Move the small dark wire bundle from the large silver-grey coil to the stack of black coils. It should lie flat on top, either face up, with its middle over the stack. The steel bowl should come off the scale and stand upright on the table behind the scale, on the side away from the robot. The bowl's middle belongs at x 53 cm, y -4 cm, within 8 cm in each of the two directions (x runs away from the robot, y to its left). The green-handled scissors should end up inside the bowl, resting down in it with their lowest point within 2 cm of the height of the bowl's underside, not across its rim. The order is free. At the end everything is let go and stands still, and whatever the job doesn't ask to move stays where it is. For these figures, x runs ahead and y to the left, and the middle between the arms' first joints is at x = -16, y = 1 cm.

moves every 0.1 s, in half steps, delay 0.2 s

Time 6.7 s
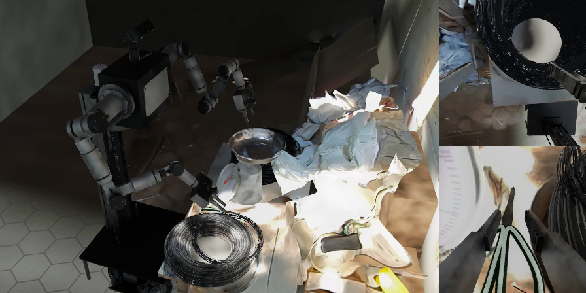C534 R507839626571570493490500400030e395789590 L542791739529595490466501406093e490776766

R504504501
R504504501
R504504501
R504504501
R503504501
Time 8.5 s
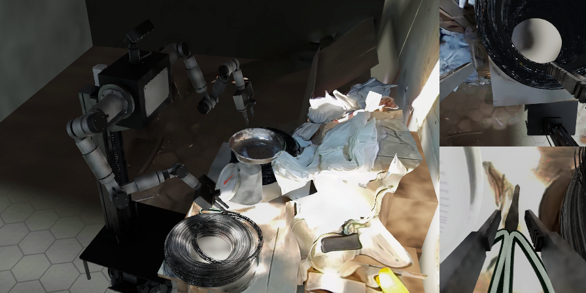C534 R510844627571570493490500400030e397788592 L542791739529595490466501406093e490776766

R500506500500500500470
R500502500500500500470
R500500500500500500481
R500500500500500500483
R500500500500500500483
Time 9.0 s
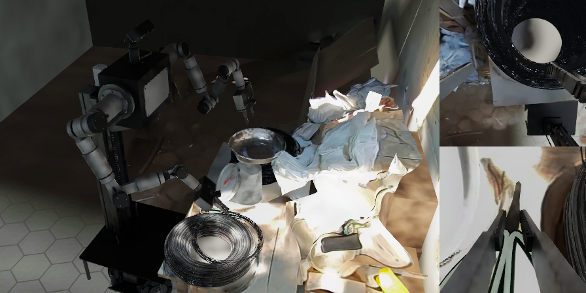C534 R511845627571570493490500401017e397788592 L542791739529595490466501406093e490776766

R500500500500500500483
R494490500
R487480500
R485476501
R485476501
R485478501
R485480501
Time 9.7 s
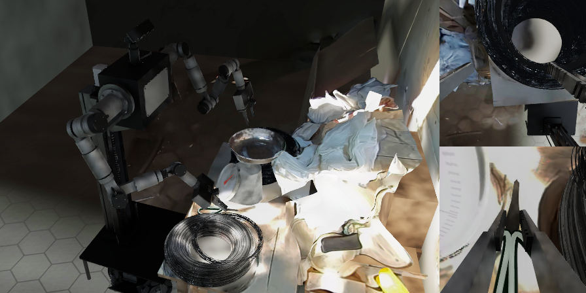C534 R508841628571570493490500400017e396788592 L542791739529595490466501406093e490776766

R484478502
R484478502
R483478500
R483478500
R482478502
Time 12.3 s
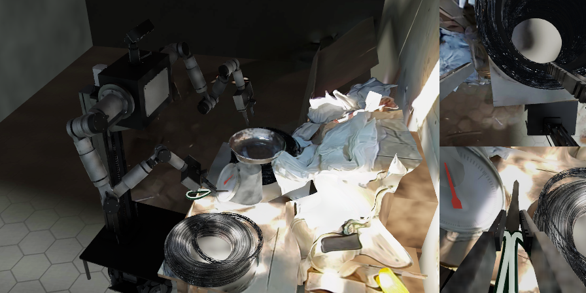C534 R497813627572570502503500400017e393788584 L542791739529595490466501406093e490776766

R500474500500492500490
R503472501500490500490
R504472499500492500490
R504472501500492500490
R504472501500490500490
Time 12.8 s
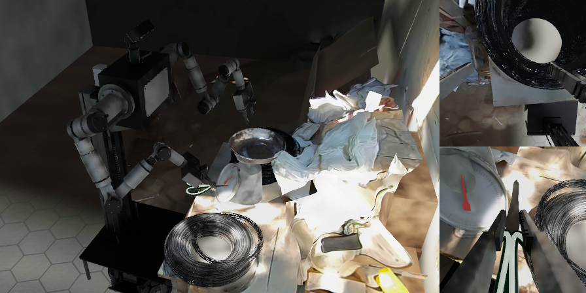C534 R497806626571570508511500401017e397787581 L542791739529595490466501406093e490776766

R503470501500490500490
R503470501502490499490
R503476501502492499490
R504476501500492500490
R504472501500490500490
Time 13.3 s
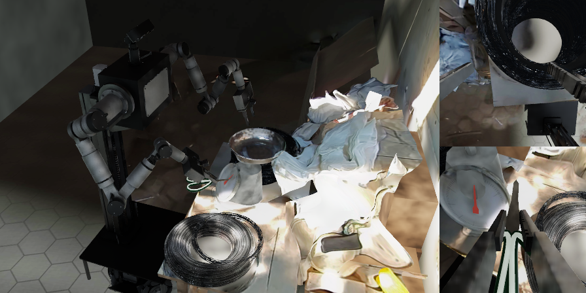C534 R497799627570570514519501402017e402786578 L542791739529595490466501406093e490776766

R504470501500490500490
R503470501500490500490
R503470501500490500490
R504472501500490500490
R504472501499490498490
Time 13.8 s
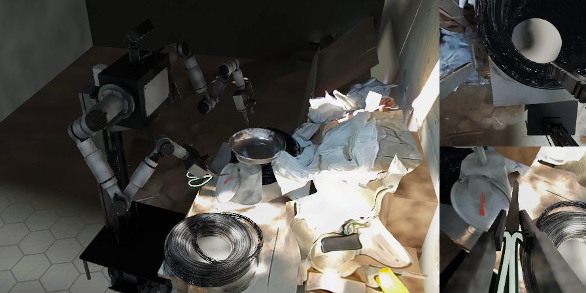C534 R498792627568570521528501404017e408783576 L542791739529595490466501406093e490776766

R503474501500492500490
R503474501500492500490
R504472501500492500490
R504472501500490500490
R505472502500490500490
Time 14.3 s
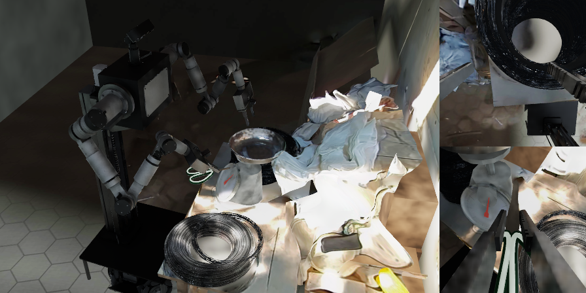C534 R499784627566570526536500407017e414780573 L542791739529595490466501406093e490776766

R505472502502490499490
R503470503502490499490
R503470501500490500490
R504478501500492500490
R509482507500492500490
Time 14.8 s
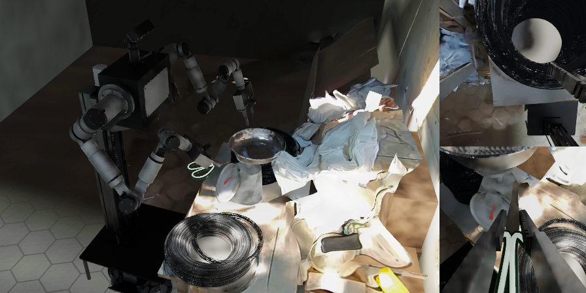C534 R500777628564570533545501411017e420776572 L542791739529595490466501406093e490776766

R513482512500492500490
R516478513500492500490
R514478514500492500490
R514478516499490498490
R516480515500490500490
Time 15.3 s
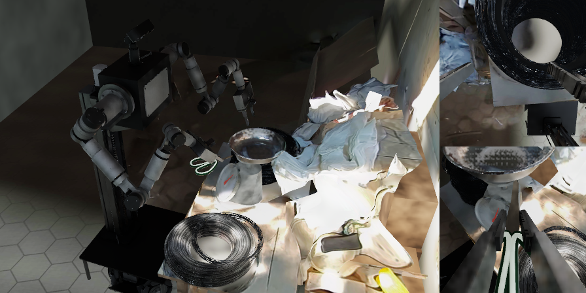C534 R503772630561570537552500414017e426772572 L542791739529595490466501406093e490776766

R516480513500492500490
R509486507
R510492509500496500490
R512494515
R512494515502496499490
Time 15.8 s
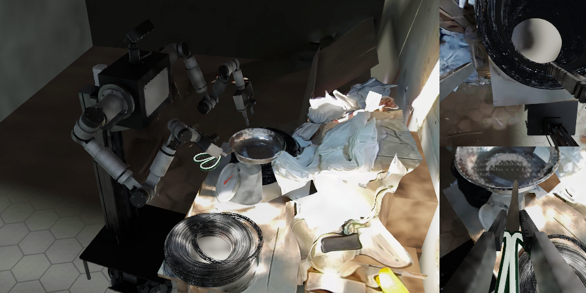C534 R506768633558570541557500418016e432769573 L542791739529595490466501406093e490776766

R513494512
R512494510500496500490
R510494511
R510496509
R508496510500498500490e505500519
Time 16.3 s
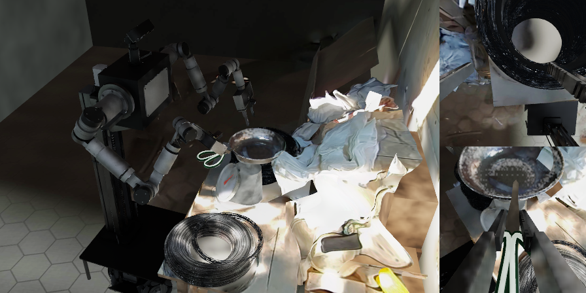C534 R509766636557570543560500420016e434767574 L542791739529595490466501406093e490776766

R507496508e505500519
R507496508500498500490
R506498506
R504498505500498500490
R504498505
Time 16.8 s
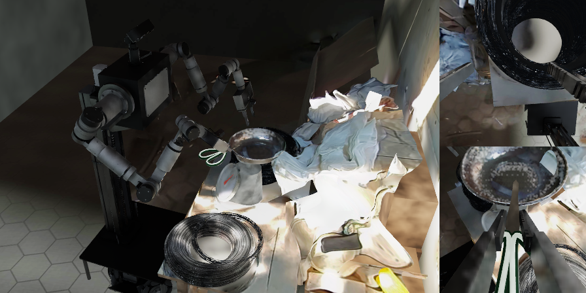C534 R511765638556570544562500421016e436766577 L542791739529595490466501406093e490776766

R506498504
R504498505500498500490
R504498505e500504517
R504498505e501504519
R504498505
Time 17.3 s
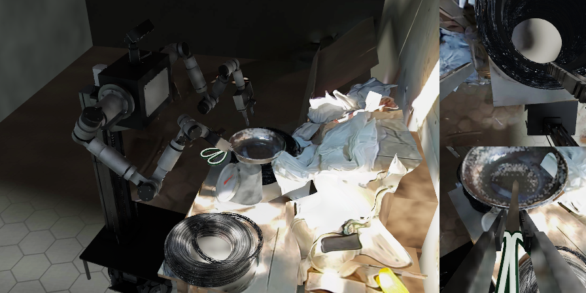C534 R512765639556570545563500422016e437765578 L542791739529595490466501406093e490776766

R503498503500498500490
R504498505
R506498504
R506498504
R503498503502498499490e499504515
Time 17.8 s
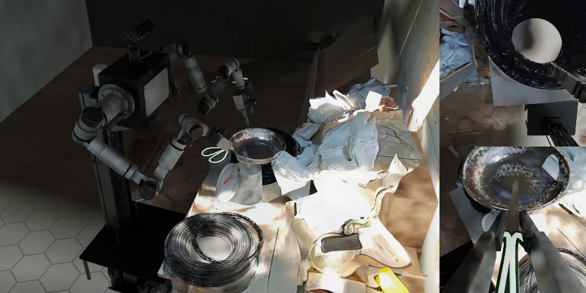C534 R513765640555570545563500423016e438765581 L542791739529595490466501406093e490776766

Re499504515
hold
hold
hold
hold
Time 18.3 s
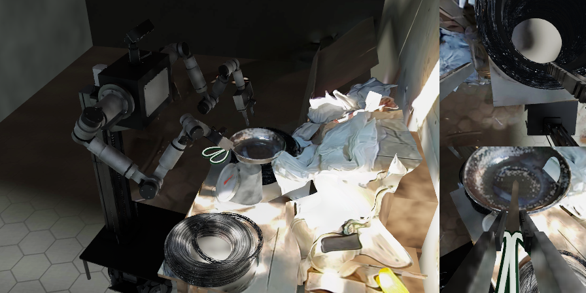C534 R514764641555570546564500423016e438765583 L542791739529595490466501406093e490776766

hold
R508498504e504496505
R527494516502502499490e512490515
R554492531506504500490e518484527
R573490543508506499490e524478538
R585492552508506497490e527474545
R588500560505506496490e527470552
R585506563503506497490e526468554
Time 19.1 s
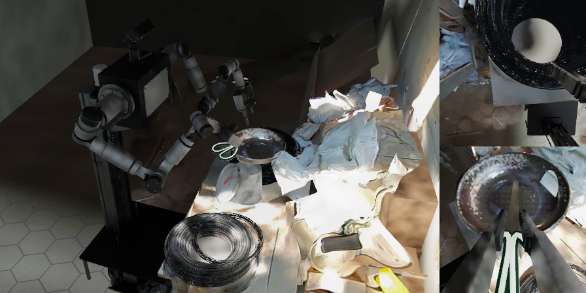C534 R527763648557567547561504421016e442762589 L542791739529595490466501406093e490776766

R576512564499504498490e524466553
R564516560497504497490e520468550
R549518552495502498490e514474544
R534516541495500498490e508480533
R520510525e505488519
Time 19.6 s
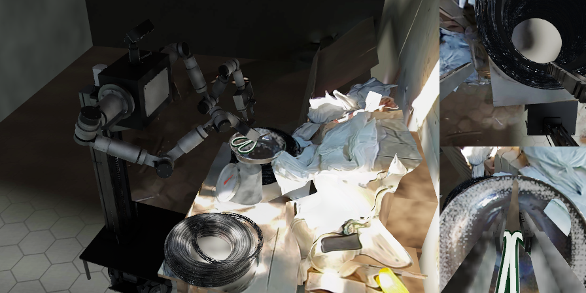C534 R547766663561566545558502418016e448754601 L542791739529595490466501406093e490776766

R506504511e500498506
hold
hold
hold
hold
